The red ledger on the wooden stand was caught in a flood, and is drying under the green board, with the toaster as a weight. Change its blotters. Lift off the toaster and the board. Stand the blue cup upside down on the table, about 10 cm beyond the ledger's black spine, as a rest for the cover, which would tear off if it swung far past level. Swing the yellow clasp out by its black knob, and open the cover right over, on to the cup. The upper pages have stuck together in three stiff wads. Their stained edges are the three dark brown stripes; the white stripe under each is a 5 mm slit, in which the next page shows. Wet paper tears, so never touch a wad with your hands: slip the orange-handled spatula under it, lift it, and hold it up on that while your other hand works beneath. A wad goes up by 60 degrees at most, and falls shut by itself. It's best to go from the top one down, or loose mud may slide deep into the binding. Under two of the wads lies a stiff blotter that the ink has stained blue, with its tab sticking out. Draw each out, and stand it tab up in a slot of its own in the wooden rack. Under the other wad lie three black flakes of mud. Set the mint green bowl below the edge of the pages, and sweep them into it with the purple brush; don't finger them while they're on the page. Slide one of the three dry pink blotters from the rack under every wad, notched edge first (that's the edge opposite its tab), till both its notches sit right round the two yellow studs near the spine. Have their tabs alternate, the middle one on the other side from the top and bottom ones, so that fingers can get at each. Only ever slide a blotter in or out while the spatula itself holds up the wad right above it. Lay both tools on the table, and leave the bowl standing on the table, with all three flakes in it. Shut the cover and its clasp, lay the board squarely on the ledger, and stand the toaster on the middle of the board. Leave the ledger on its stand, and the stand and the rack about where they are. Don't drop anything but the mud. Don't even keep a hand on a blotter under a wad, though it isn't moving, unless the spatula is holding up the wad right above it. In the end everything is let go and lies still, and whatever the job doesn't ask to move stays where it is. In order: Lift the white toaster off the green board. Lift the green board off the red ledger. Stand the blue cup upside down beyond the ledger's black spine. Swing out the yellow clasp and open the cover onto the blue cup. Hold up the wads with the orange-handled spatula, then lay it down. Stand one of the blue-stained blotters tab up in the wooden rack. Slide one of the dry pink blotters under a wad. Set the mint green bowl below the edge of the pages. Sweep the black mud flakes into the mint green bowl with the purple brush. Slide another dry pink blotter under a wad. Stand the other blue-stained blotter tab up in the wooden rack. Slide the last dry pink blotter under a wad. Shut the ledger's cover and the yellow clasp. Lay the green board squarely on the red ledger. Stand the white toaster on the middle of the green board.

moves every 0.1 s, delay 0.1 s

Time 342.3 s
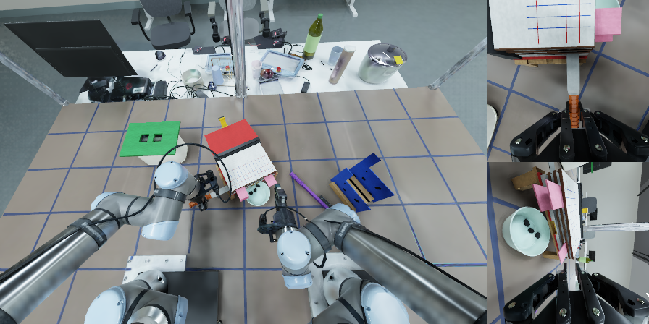C566 R527666298495536593498407536021 L449681288503600502543500410021

R519494509494500500500 L491500495
R519493510494500500500 L490502495
R519493510494500500500 L489504494
R520493510494500500500 L488505494
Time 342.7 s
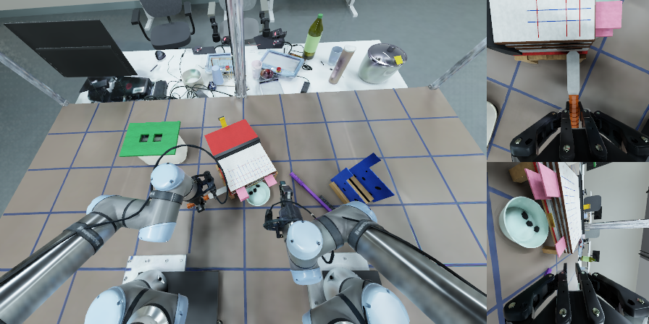C566 R531665300495541591498409541021 L447681287503600502543500410021

R520492510494500499500 L488506493
R521492510494500499500 L487506493
R521492511494500499500 L487506493
R521492511494499500500 L487506493
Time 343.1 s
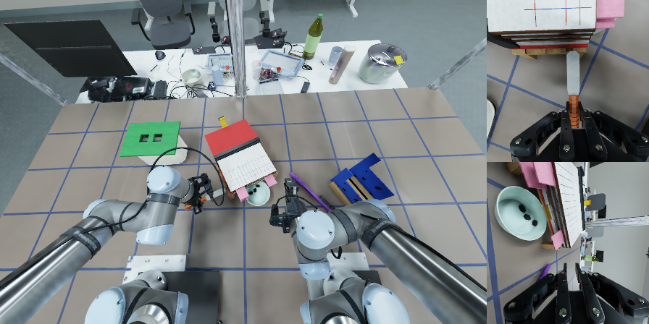C566 R536664303495546589497411545021 L444682285503600502543500410021

R519493510494499500500 L488506494
R519493510494499500500 L491509496
R519493510494500500500 L494511497
R520492510494500499500 L496514498
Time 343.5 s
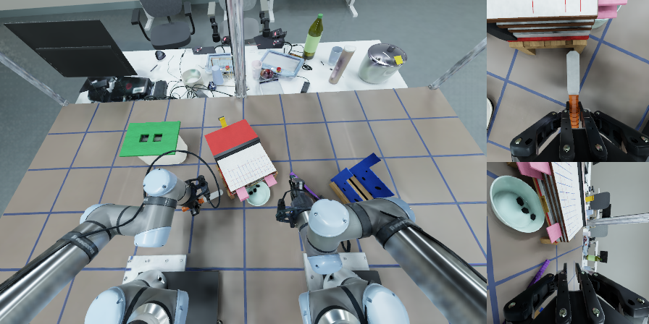C566 R541662305495550586497413550021 L442683284503600502543500410021

R520492510494500499500 L498516498
R521492510494500499500 L498518498
R521492510494500500500 L499518499
R521492511494500500500 L499518499
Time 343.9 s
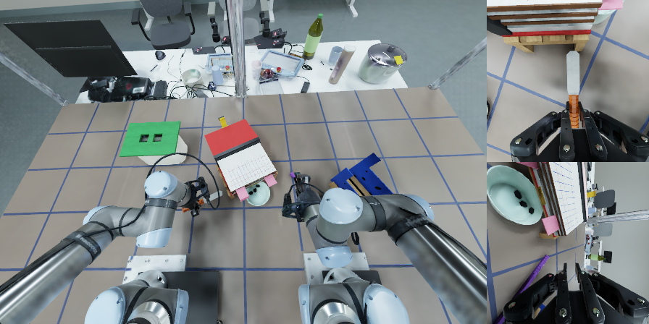C566 R546660307495554584497416554021 L441687284503600502543500410021

R519493510494500500500 L499517499
R519493510494500500500 L499517499
R519493510494500499500 L499517499
R520493510494500499500 L500518499
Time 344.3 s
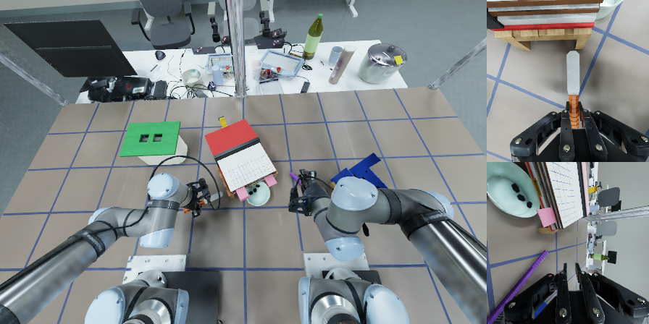C566 R551659309495558581497419558021 L441691284503600502543500410021

R521493510493500499500 L500518499
R521493510493500500500 L500519499
R521492510493500500500 L500519499
R521492510494500500500 L500519499
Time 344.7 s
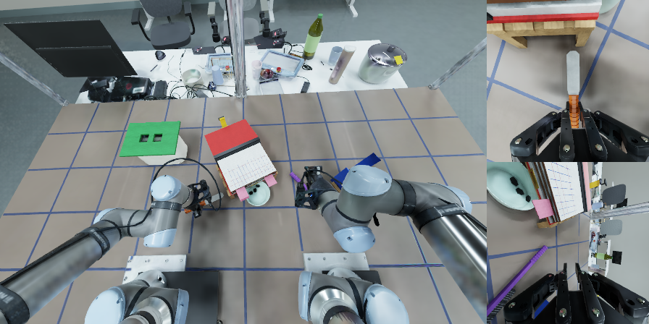C566 R556657312496563578496422563021 L441695284503600502543500410021

R519493510494499500500 L500517499
R518494509495499500500 L500513499
R517494509495499500500 L500510499
R516495508495500499500 L500507499
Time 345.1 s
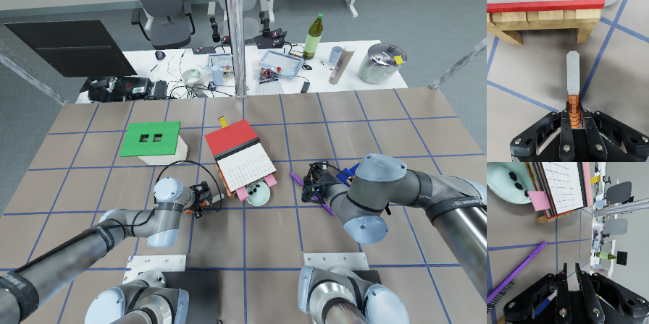C566 R560655314495566575496425566021 L441699284503600502543500410021

R515495508495500499500 L500505499
R514495507496500499500 L500503500
R512496506496500500500 L500503500
R511496506497500500500 L500502500
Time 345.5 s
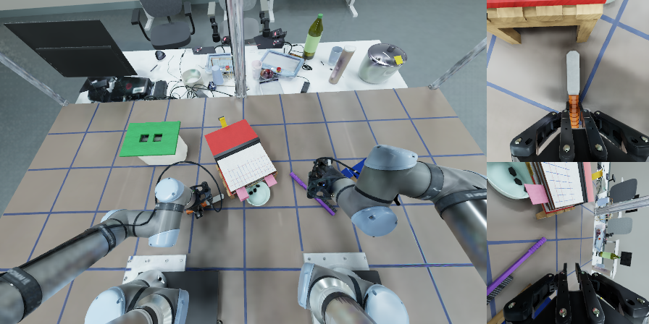C566 R564654316496569572496428569021 L441700284503600502543500410021

R510497505497500500500
R509497505 L500502499
R508497504497500500500
R507497504
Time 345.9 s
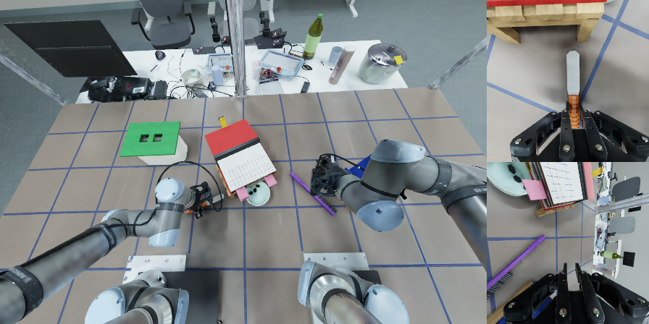C566 R566653317496571570496430571021 L441700284503600502543500410021

R507498504
R506498503498500500500
R506498503
R505498503
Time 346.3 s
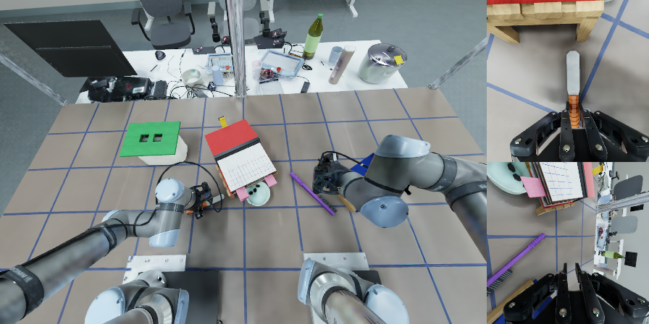C566 R568653318496572569496431572021 L441701283503600502543500410021

R505499503498500500500 L500500500
R504499503
R504499502 L500501501
R504499502
